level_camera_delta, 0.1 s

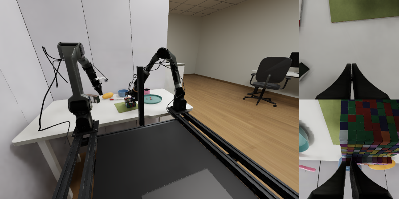R -148 359 915, -34 70 63, -88 0 -47, 6. L -391 308 843, 24 97 9, 42 -2 -91, 0. Camera 442, 0 39 92, 100 0 0

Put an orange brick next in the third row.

R497499501500500499497 L500500500500500500500
